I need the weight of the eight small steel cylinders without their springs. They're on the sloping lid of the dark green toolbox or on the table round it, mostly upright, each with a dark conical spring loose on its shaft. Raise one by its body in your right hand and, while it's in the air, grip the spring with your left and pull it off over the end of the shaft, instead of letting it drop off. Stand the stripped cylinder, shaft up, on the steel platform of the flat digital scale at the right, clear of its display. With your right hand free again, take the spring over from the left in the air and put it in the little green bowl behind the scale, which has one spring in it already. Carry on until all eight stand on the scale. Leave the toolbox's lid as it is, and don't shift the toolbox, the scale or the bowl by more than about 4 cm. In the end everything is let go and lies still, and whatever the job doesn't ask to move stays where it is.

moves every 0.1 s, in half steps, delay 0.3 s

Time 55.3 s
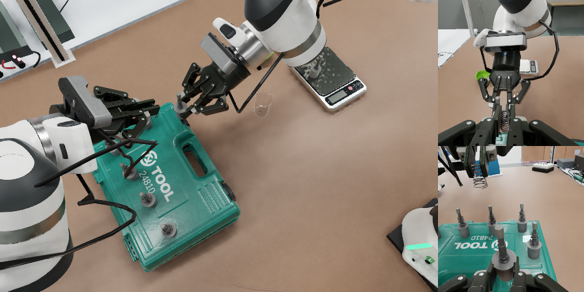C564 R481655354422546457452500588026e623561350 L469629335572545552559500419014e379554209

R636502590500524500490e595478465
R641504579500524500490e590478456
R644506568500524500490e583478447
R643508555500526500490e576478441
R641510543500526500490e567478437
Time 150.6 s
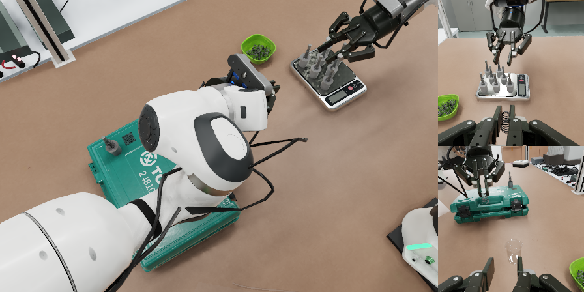C564 R560653385418544465461500592034e644543326 L531646359573547549556500417014e438582227

R453492457500490500500 L496498502
R453492457500488500500
R473496478500494500500
R477496480500496500500
R477496476501494502500
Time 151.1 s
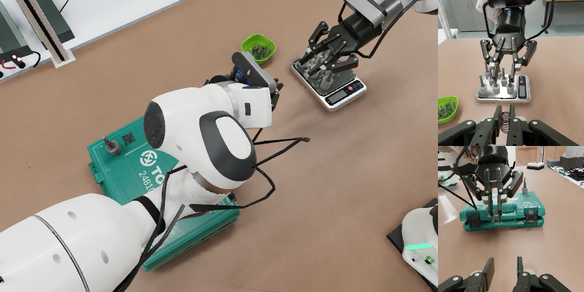C564 R547650373422544456452500588034e639541324 L532646360573547549556500417014e440584226

R469494471500492500500
R480496488
R488496490
R487498488500498500500
R485498483
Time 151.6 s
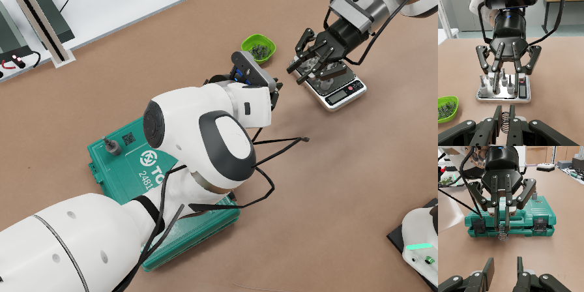C564 R541649368424544453448500585034e636540324 L531646360573547549556500417014e440584226

R486498489500496500500
R489498492
R489498492
R489498492500498500500
R489498492
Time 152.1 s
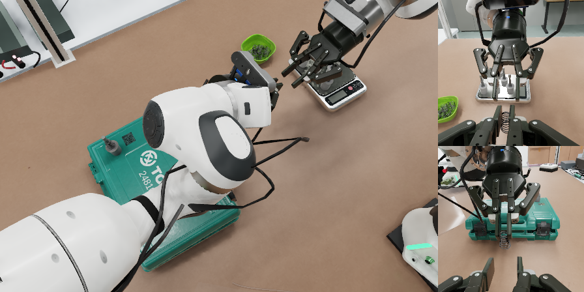C564 R537649365425544451446500584034e635540323 L531645360573547549556500417014e440584226

R494500496
hold
hold
hold
R489506492
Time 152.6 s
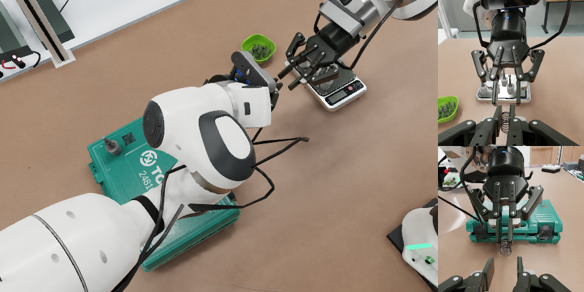C564 R535648363425544451445500583034e634540323 L531645360573547549556500417014e440584226

R478514482
R469518478
R470516481
R481510489
R487508491
R488506495501498502465
R491504496501498502465
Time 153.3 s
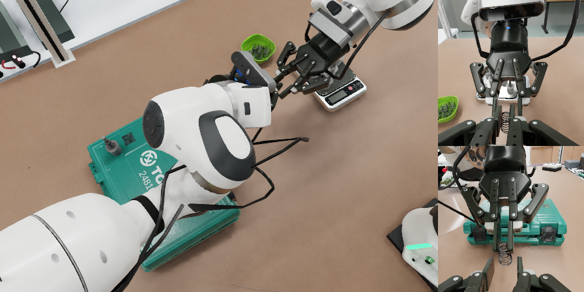C564 R530652359425544450445500584034e634541325 L531645360573547549556500417014e440584226

R496502500500498500469
R501502502500500500479
R501502502500500500482 L502500499500500500523
R501502502500500500482 L502500499500500500523
R505504506500500500482 L501500502500500500522
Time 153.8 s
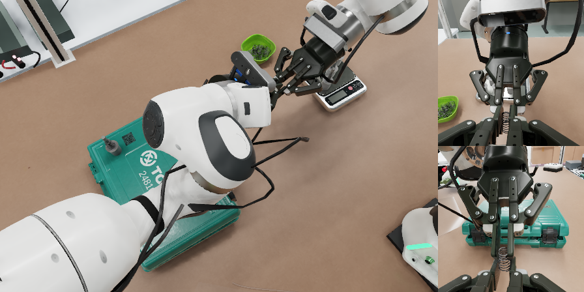C564 R528652358425544450444500583018e634541327 L531645360573547549556500417014e440584226

R511506508 L501500502500500500513
R519514524503504496490
R523520536504506491490
R516522550510512484490 L480500497
R507522557512514480490 L463498490
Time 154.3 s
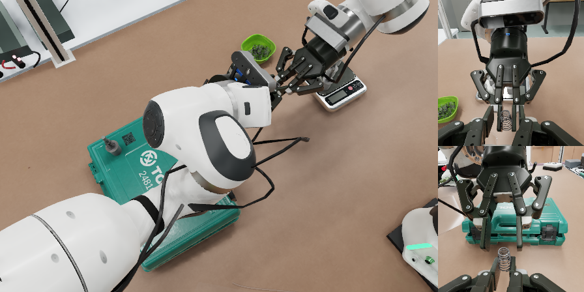C564 R531654360425545451446500584018e634542327 L532645360573547549556500417036e439583227

R500522558513516478490 L443496480
R499520559511516477490 L437494474
R501520564509516478490 L435496473
R500518563509516478490 L435496475
R498520562509516478490 L438494475500498500500
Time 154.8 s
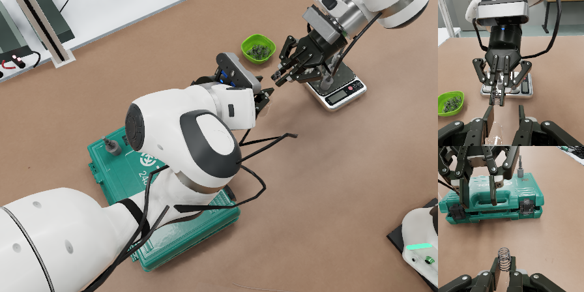C564 R533660376429562467458500591018e632542327 L521645358573547549556500417036e430577227

R498522562508516476490 L438494475
R499522564506516477490 L439496473
R500522565506516477490 L437496474
R499522564505516475490 L435494475
R497520564505516475490 L438494475
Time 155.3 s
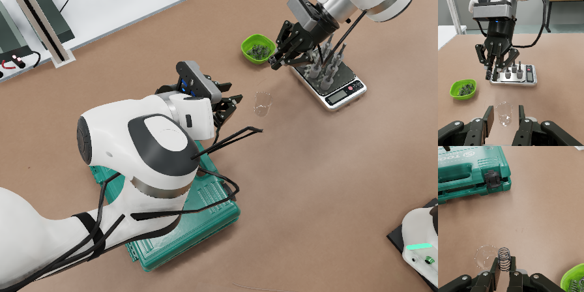C564 R533665393440578483472500596018e627543330 L504644353573547550557500418036e413570226

R497520564505516475490 L440494474
R500522565503518476490 L439494473
R500522565502516474490 L437494474
R500520565502516474490 L438494475502498499500
R500518567501516475490 L440494474
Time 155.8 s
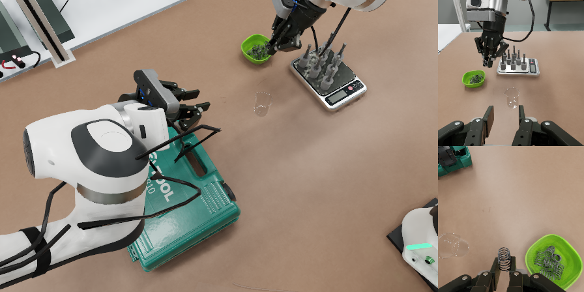C564 R533670408455589494486500599018e621548336 L489643348573547550557500418036e398566223

R500518565501516475490 L440494474
R500524563500516473490 L438494475
R499530559500518473490 L438494475
R498540544499514480490 L440494474
R500546531498508487490 L440494474
